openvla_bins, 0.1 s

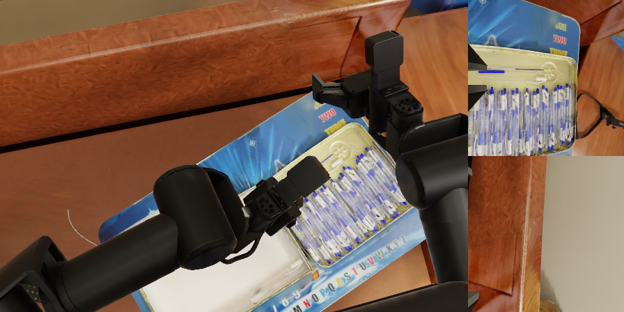R 193 -164 805, -29 -60 74, 94 -34 9, 107. L 106 70 819, 45 -13 89, 59 79 -18, 16. Camera 934, 0 -23 -97

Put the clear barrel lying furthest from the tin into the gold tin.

done
